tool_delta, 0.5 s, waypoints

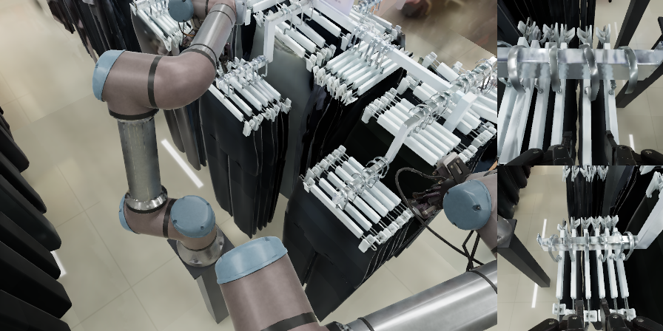R 400 805 430, -29 88 37, 78 0 62, 21. L -101 940 1010, 26 91 -33, -78 0 -62, 38. Camera 2127, 0 84 55, 100 0 0

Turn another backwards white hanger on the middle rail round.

R500500500500500500499 L502500512499500501500
